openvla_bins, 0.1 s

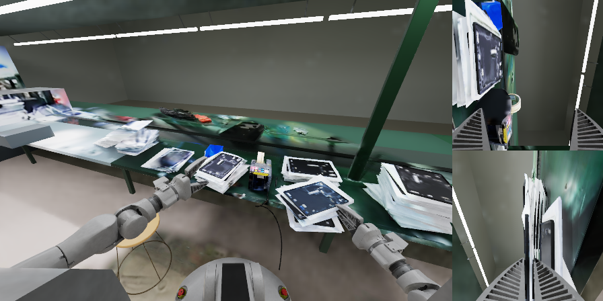R 494 253 726, -17 -45 88, 1 89 46, 9. L -92 90 737, 60 -37 71, 0 -89 -46, 119. Base. Camera 614, -1 -89 -45

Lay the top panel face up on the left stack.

125 123 126 129 128 128 0 128 128 128 128 128 128 252 128 128 128
